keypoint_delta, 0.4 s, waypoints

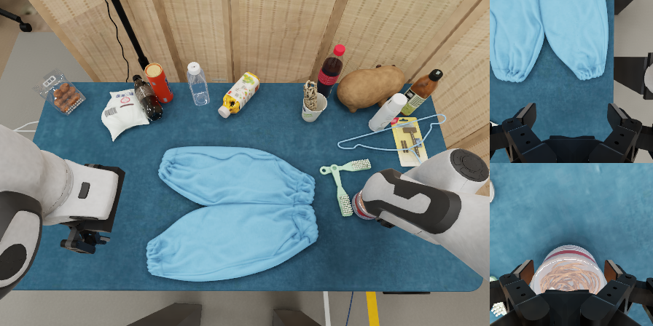R 402 783 177, 0 100 0, -35 0 -94, 85. L -259 526 100, 2 100 0, -7 1 -100, 85. Camera 837, 0 93 37, 100 0 0

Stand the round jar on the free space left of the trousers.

R499474500486500459515500536
